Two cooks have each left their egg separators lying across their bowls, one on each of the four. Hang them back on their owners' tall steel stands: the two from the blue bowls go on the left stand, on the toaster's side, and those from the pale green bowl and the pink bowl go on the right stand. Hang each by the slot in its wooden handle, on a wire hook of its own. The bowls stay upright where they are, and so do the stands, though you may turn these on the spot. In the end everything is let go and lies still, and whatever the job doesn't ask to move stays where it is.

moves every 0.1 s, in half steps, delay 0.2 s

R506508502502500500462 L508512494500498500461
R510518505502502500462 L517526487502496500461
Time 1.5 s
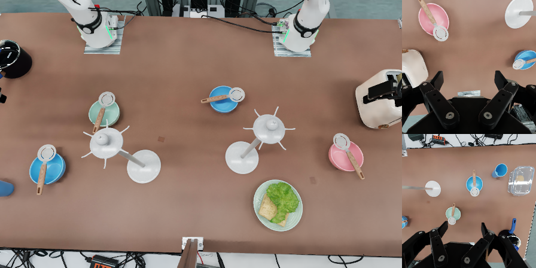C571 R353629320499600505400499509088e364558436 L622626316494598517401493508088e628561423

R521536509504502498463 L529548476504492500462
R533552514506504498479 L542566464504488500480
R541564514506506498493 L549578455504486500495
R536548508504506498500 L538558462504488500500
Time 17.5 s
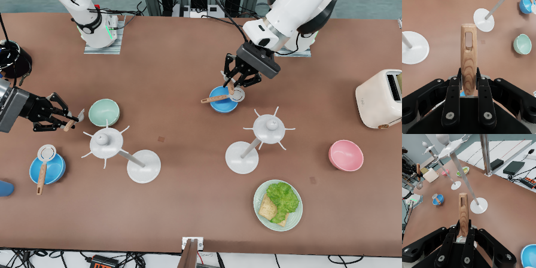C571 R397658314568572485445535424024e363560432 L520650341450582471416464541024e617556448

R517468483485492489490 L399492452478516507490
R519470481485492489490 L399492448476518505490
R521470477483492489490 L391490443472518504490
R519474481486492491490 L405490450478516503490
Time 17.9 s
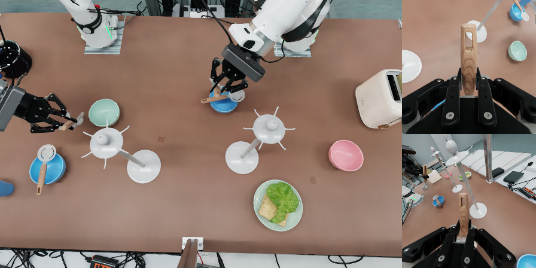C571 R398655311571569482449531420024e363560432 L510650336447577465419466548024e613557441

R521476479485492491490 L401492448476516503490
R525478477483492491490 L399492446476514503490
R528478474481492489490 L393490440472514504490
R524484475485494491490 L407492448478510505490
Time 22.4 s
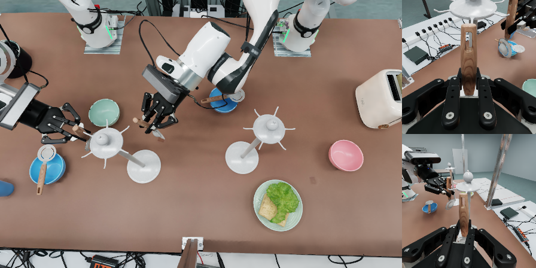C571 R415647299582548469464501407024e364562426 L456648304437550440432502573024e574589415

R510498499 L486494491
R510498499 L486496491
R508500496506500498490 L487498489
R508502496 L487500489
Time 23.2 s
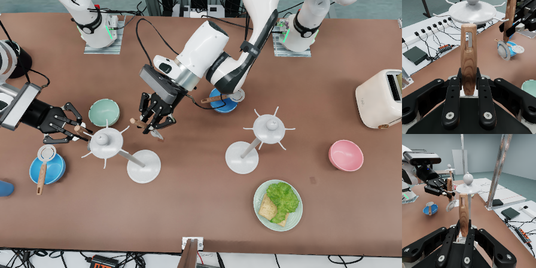C571 R417646299582548469464503407024e364562426 L455647303437551441432501574024e574590415

R504506496 L489500489
R504506498 L491502489
R502506496 L491502489
R502506498 L493502490
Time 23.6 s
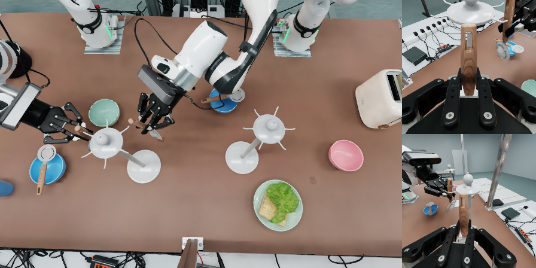C571 R417646299582548470463504407024e364562426 L454646303437551441433501574024e574591415

R502506498 L492502492
R500504500 L494502492
L494502496
L496500498
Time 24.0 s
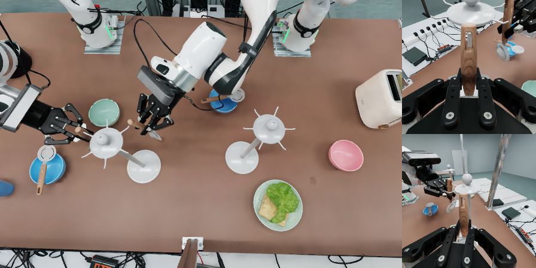C571 R417647298583548470463505407024e364563425 L453647302437551441433501574024e573591414

hold
R498502504
R498502504
hold
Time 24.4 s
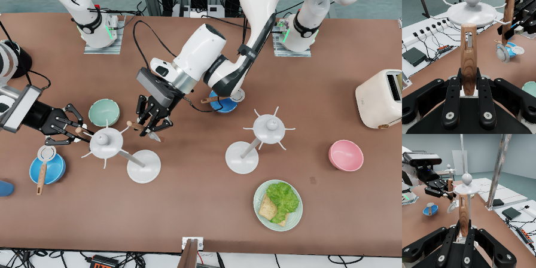C571 R417647298583548470464505407024e364563425 L453647302436550441433501574024e573592413

hold
hold
R500498500 L500500500
R504498498 L498500498
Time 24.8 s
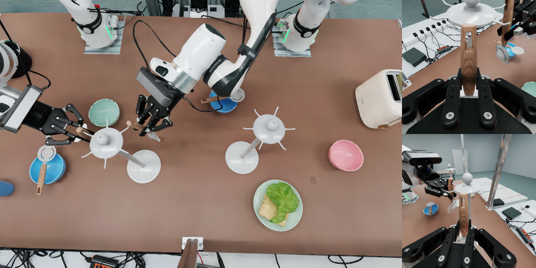C571 R418647298583548471464505407024e364563425 L452647302436550441433501574024e573593413

R506498496 L494500496
R510500495 L490500491
R512502493 L487502489
R515504489 L483504485
R517506487 L481506481
R517510483 L481508479
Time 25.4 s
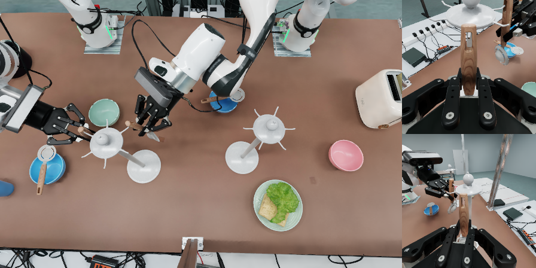C571 R419647299583548471465505407024e364563424 L451646302436551442433501574024e573593413

R513510485 L485506483
R513510485 L487506483
R513510485 L487506485
R513510485 L487506485
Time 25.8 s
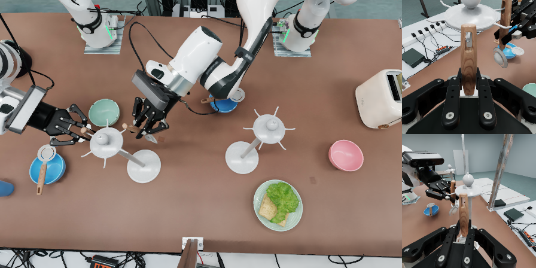C571 R421647298583548472465505406024e365563424 L450647300436551442433501574024e572596412

R513510485 L487506485
R513510485 L489504487
R511508485 L491504489
R509506486 L494502492
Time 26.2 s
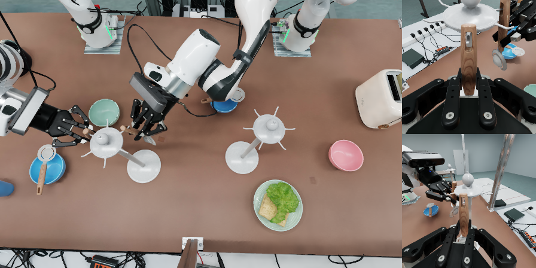C571 R422648297583548472465505406024e365564423 L448648299436551442433501574024e571598411

R507506488 L496502494
R505506488 L496500494
R505506488 L498500494
R505506488 L498500496
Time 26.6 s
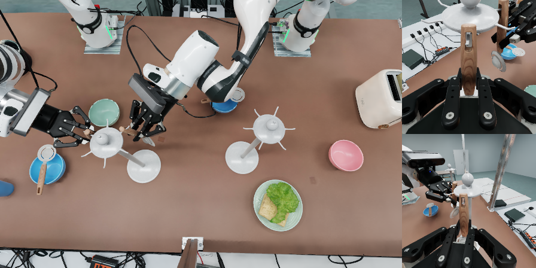C571 R423648297583548472465505406024e365564422 L448648298436550442433501574024e570600410

R507504490
R504502492 L496502502
R502500496
R498498496
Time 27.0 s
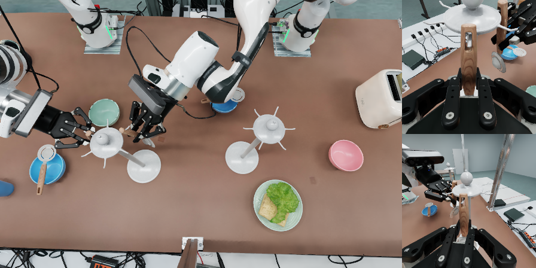C571 R423649296582549471465505407024e365564422 L448648297436550442433502574024e570600410

R496496498
R496496498
hold
hold
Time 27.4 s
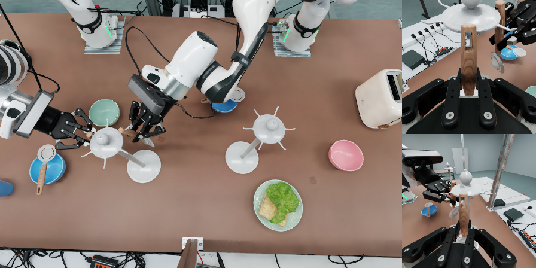C571 R423649296582549471464504407024e365564422 L447649298436550441433501574024e570600410

R502496502
R502496502
hold
hold
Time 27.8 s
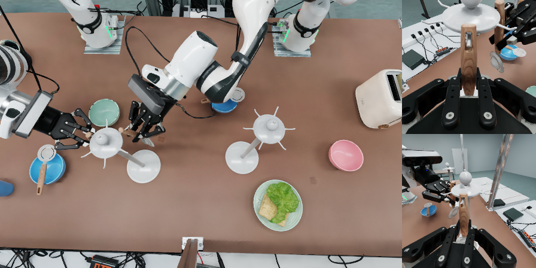C571 R423649295582549470464505407024e365564422 L447648298436550441433501574024e570600411

hold
hold
R500500504500500500526 L502500500500500500526
R500500504500500502526 L502500500500500500526
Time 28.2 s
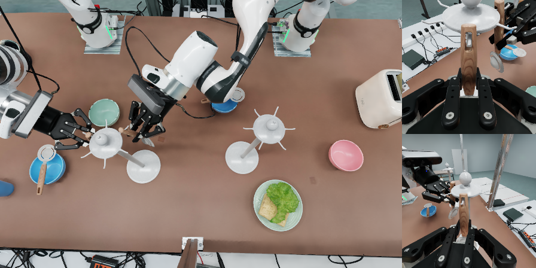C571 R423649295582548470464505407024e365564422 L447648298436550441433501574024e570600411

R500500504500500502526 L502500500500500500526
R500500504500500502518 L502500500500500500517
R500500504500500502506
hold
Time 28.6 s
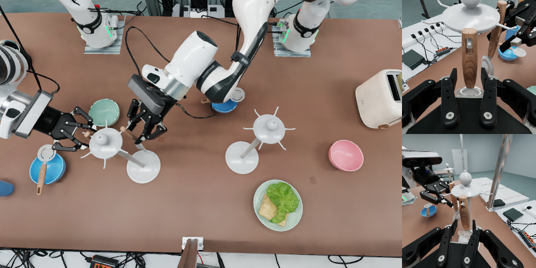C571 R423649295582548470464505407050e365564422 L447648298436550441433501574050e570600411

hold
hold
hold
hold
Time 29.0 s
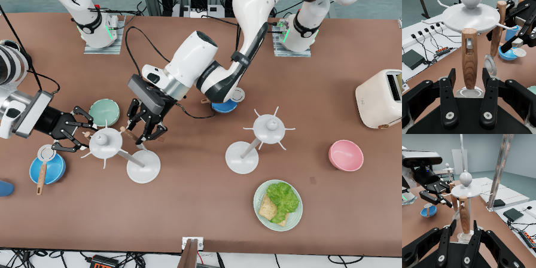C571 R424649295582548470464505407050e365564422 L447648298436550441433501574050e570600411

hold
R498502502
R498504502
R498504504
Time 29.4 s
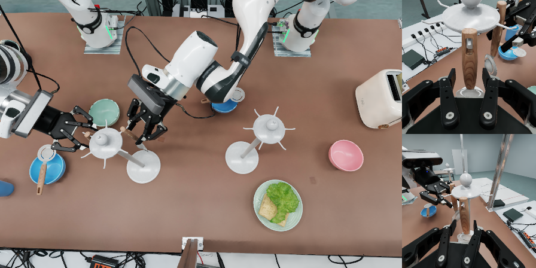C571 R424648295582548470464504407050e365564422 L447648298436550441433501574050e570600411

R498504504
R498504504
hold
hold
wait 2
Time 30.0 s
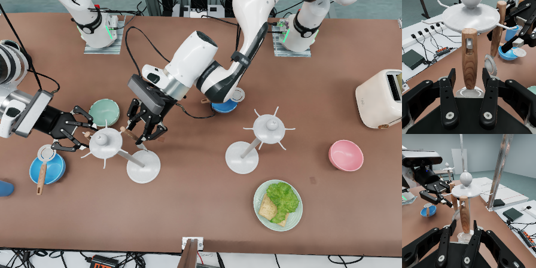C571 R423649296582549470463504407050e365564422 L447648298436550441433501574050e570600411

R486494505 L508496506
R471486510 L513492513
R445478517512504505500 L532484530502500492500
R424470524521508509500 L547476547505502484500
R426470524523508509500 L551474553505502482500
R423474521527510510500 L564478568508504474500
R421486519529510510500 L575486579510504467500
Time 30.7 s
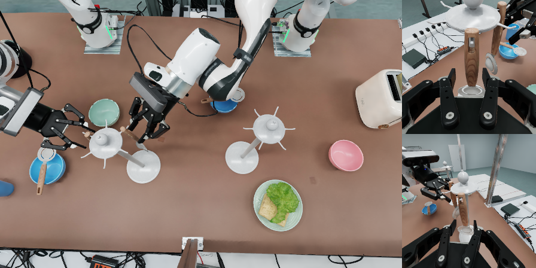C571 R414646297578555470459509409050e365562425 L450646300438552441433503574050e572595413

R423498515531510510500 L579494583512504463500
R422510503531512512500 L585506587514504461500
R420518491533514512500 L585514589516506461500
R425522486531514512500 L581522585516506463500
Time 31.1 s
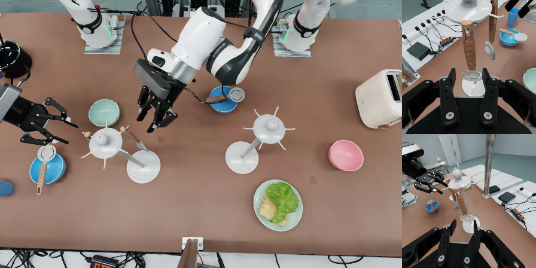C571 R404645299573563473453517413050e364561429 L458644307444562444435510575050e576585419

R429530476531514512500 L579532583516506463500
R430542468531516512500 L575540581514508463500
R434550460531516512500 L569544578514508465500
R434558456529516512500 L566546576514508465500
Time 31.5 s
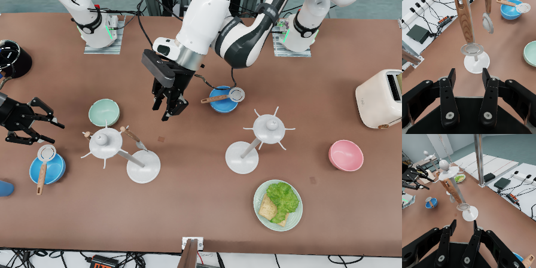C571 R392647300564573476443525422050e363561428 L469648317456575451440516578050e581576426

R435562454529516514500 L566548576516510465500
R437560454529516514500 L562546572516510465500
R436560456529518514500 L562546572516512465500
R437558454529518516500 L562546572516514465500
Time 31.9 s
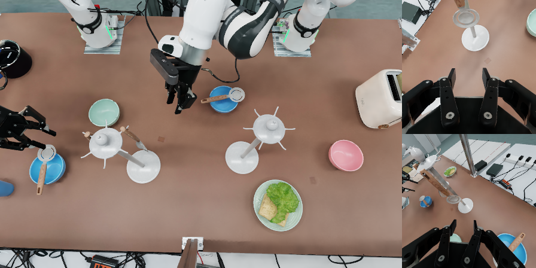C571 R382654297555581480433529432050e361564423 L478656327469585458445520581050e585572430

R438558456527518516500 L558544570516516467500
R438560456527520516500 L558544572516518467500
R438562456527520518500 L558544572518518467500
R438562456527520518500 L554542571518518469500
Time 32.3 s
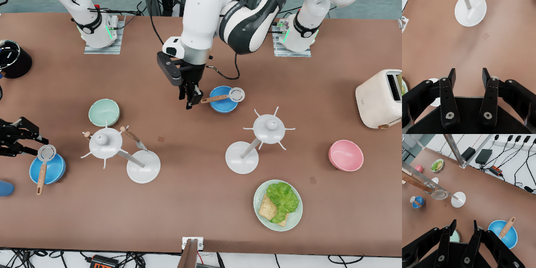C571 R371661292545588486422531445050e360568415 L489665336485593468453521585050e586570431

R438564456525522518500 L554542571520518469500
R436566456525522520500 L554544571520518469500
R436566458523522519500 L554542569520518469500
R436568460523522521500 L552546567522518471500
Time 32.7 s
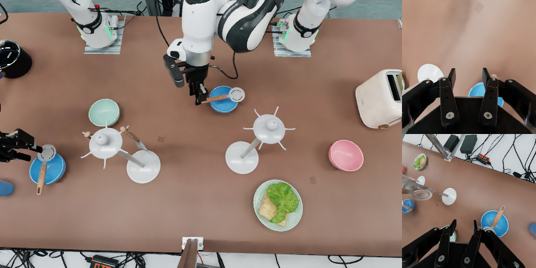C571 R363667289536593490414528457050e359573410 L496673344497597477460520589050e587570432

R436570460523524521500 L550550563524518471500
R438570462523522521500 L547552559524518473500
R442578465521524521500 L543562553526518473500
R444584467521524523500 L539572546526518473500
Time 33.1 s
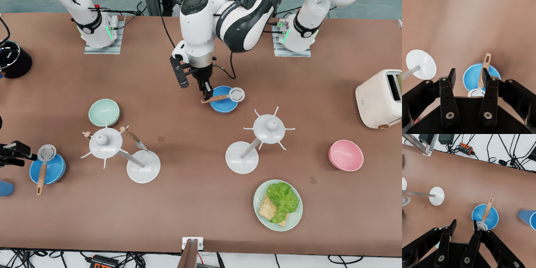C571 R353675285524597495407522472050e359579403 L506680353511599487468516593050e586570432

R448586471519524523500 L536576540527518476500
R457588475519522523500 L524574529525514479500
R465584480517520521500 L513564521521512483500
R473576484515516517500 L503550514519510489500
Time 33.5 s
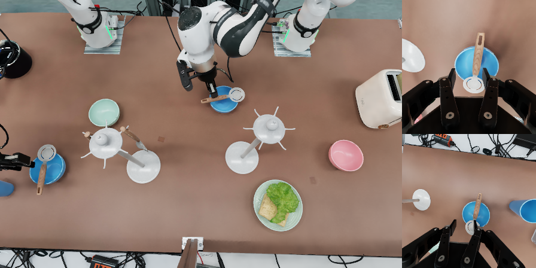C571 R345685282512599501401512487050e360587396 L516691361526596497477509597050e583572431

R477566489513514515500 L493538512516508493500
R479556491511512513500 L489528509516508495500
R482544493510508509500 L484518507514506499500
R486540495508504506500 L482514507512506501500
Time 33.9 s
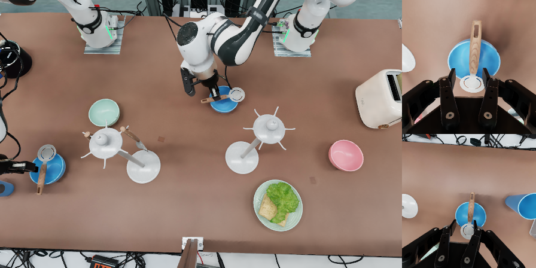C571 R342693280504600504400504496050e361593392 L520698363533594501480506598050e580575429

R490538497508502504500 L480514507512504501500
R490540499508502504500 L480514507512504501500
R490542499508502504500 L480516507510504501500
R490544499508504506500 L480516507510504501500
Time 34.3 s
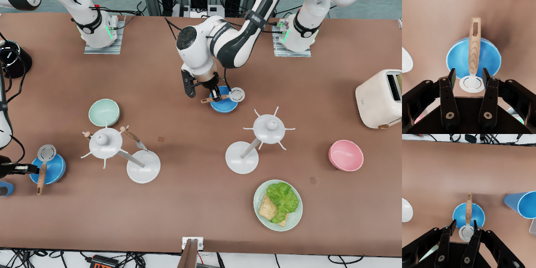C571 R341695280503600505400503499050e362595390 L521699363535594502481505598050e579576428

R490544497508502506500 L480516507510504503500
R492538496506502504500 L478512505510504503500
R492532496 L478510505510504503500
R490528495 L476508503510504505500
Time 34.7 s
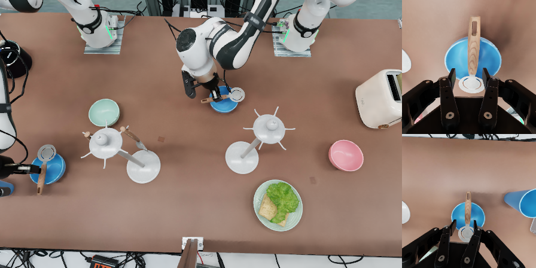C571 R341698281501600507400501500050e362596390 L521700364535593503481504598050e579577428

R490526495 L476506505510504505500
R490526495 L476506505510502505500
R492526494 L474506504510502505500
R494524496 L478506503508502502500
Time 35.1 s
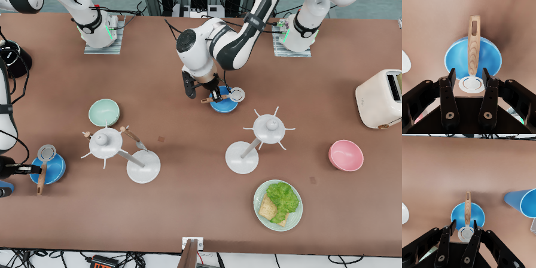C571 R341698281501600507400501501050e362597389 L521701364535594503482503598050e579577427

R494518496 L484506501
R496510498 L492504502
L496502502
R498494502
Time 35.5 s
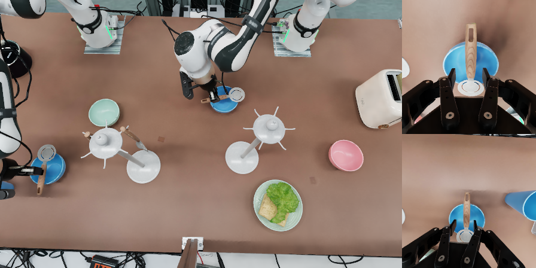C571 R340702280500600508400500500050e362600388 L518701364534594506483500598050e578579426

R498492504 L502496502
R500494504 L504496500
R502496506 L504496502
R504496506 L504496502
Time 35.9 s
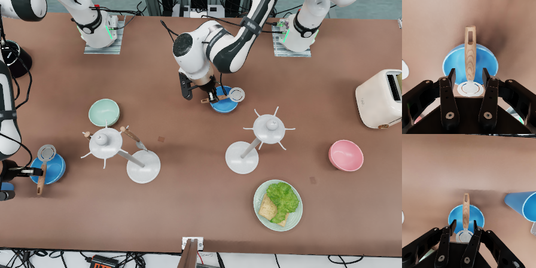C571 R339702279499600508400499501050e362601387 L517702364534594506483500598050e577579426

R506496504 L504496502
R506496504 L504496502
R506496504 L504496502
R506496504 L504496502
R504498504 L504496502
R502498504 L504496502
R500500506 L504496502
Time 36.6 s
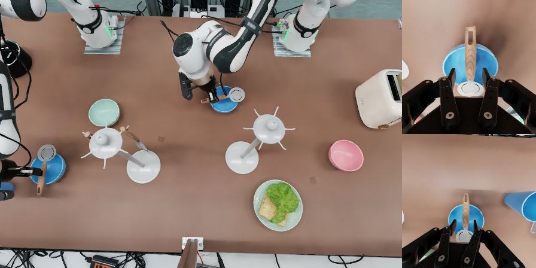C571 R340701279500600508400500501050e362601387 L518702364534594506483500598050e577579426

R500502506 L504496502
R500502504 L504498502
L504498502
L504500502
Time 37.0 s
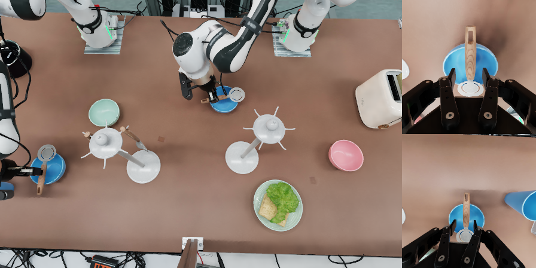C571 R340701280500600509400500501050e362600388 L517701364534594506483500598050e577579426

L504502502
R500510498 L506510500
R500518498 L508518500
R500534500 L510532501
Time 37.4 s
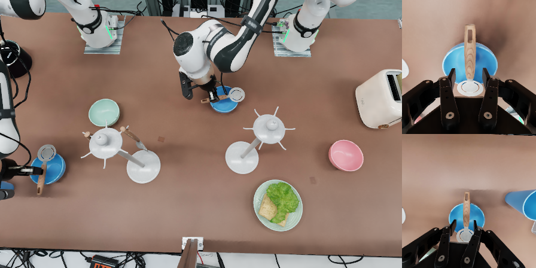C571 R340701280500600509400500501050e362600388 L518701364534594507483499598050e577579426

R500542498 L510540499
R498546496 L508544496
R498538494 L502538494
R496536492 L500534492
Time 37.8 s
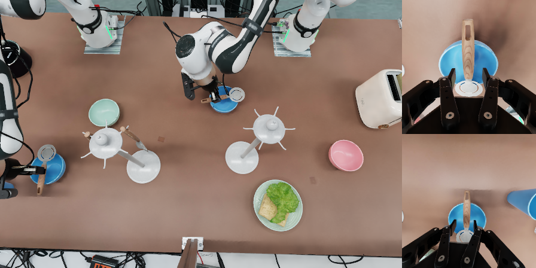C571 R341705282501600509400501501050e362600388 L521705366535593508482499598050e577579426

R495534490 L497532490
R495534488 L495532490
R495534488 L495534490
R495534488 L495536490
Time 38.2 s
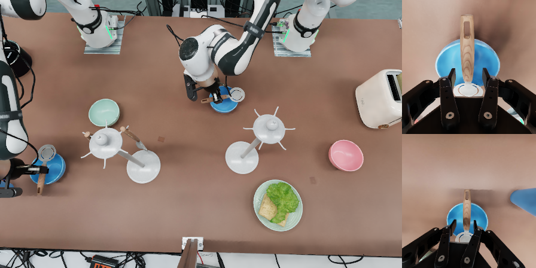C571 R341708282501600509400501501050e362601387 L523707366535593508482499598050e578579426

R495532488 L495536490
R495530486 L493536488
R495526486 L491532487
R495520486 L487526487
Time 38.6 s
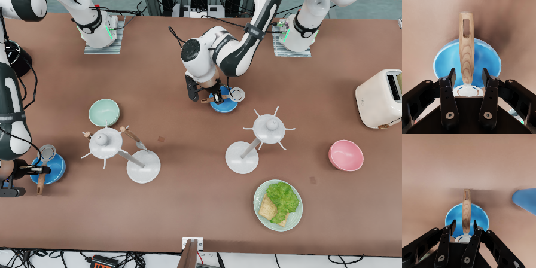C571 R341711283500600509400500501050e362601387 L524710367535593508482499598050e577579426

R495518486 L487524487
R495514486 L485522487
R495514486 L485522487
R495514486 L487520487
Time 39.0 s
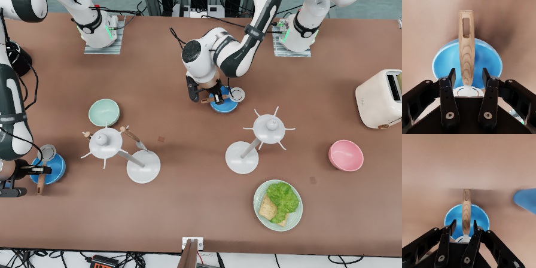C571 R341712283500600509400500501050e362602387 L524710366535594507482499598050e577579426

R495514486 L491514489
R497510488 L493506490
R499506488 L492498492
R501500490 L494494494
